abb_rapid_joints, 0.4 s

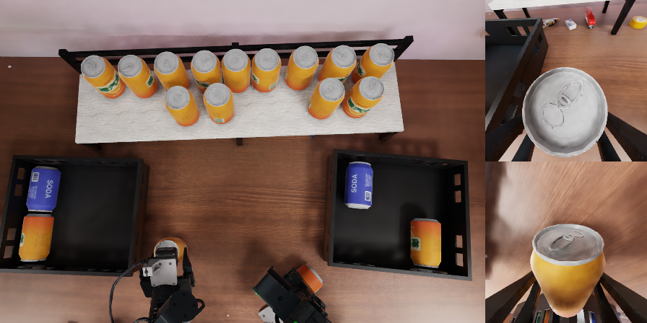R joints 47 81 38 -50 10 -82, 144 -130 34, 10 -15 -98, 76 65 -2, 65. L joints -43 50 14 -15 -37 -33, 225 175 77, 77 9 -63, 8 -100 -5, 66. Camera 297 -4 849, 19 2 -98, 1 -100 -1
T_ROB_R: MoveAbsJ [47.5,80.7,37.6,-49.8,9.9,-82.0], vmax, fine, tool0;
T_ROB_R: g_MoveTo 65.2;
T_ROB_L: MoveAbsJ [-43.2,49.9,13.7,-14.9,-36.8,-33.3], vmax, fine, tool0;
T_ROB_L: g_MoveTo 66.0;

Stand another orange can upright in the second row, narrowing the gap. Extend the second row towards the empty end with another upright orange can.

T_ROB_R: MoveAbsJ [47.6,77.7,41.3,-55.0,9.6,-82.1], vmax, fine, tool0;
T_ROB_R: g_MoveTo 24.7;
T_ROB_L: MoveAbsJ [-43.4,49.7,16.7,-14.4,-37.3,-33.8], vmax, fine, tool0;
T_ROB_L: g_MoveTo 25.0;
